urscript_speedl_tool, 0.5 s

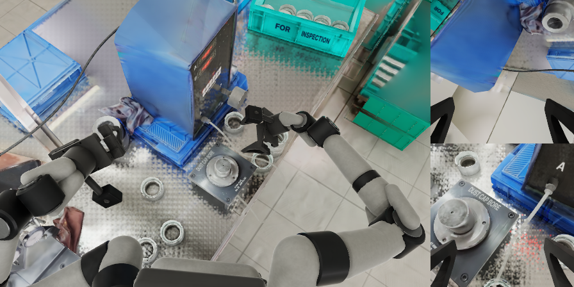R 92 940 485, -77 63 -2, -2 0 100, 88. L -235 669 336, 10 62 78, -88 42 -22, 89. Camera 1115, 1 90 44, 100 -1 0

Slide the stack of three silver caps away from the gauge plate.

speedl(in_tool([-0.087, 0.046, -0.108, -0.11, 0.10, 0.07]), a=5) # right
rq_move(0) # right
speedl(in_tool([0.000, 0.000, 0.000, 0.00, 0.00, 0.00]), a=5) # left
rq_move(4) # left
